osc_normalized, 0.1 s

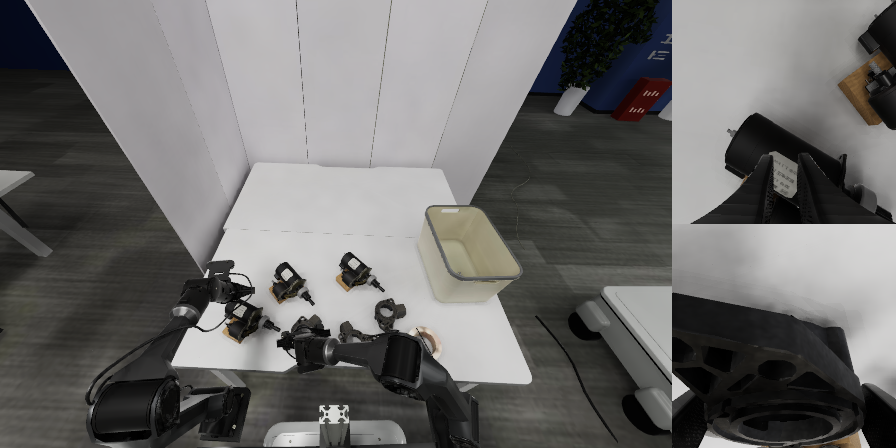R 218 120 46, 49 17 -86, -26 96 4, 82. L 286 344 171, 45 6 -89, 13 -99 0, 13. Camera -99 9 913, 69 3 -72, 5 -100 2

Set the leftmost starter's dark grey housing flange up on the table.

[-0.001, -0.003, 0.005, 0.000, 0.000, 0.000, 0.17, 0.000, 0.000, 0.000, 0.000, 0.000, 0.000, 0.75]
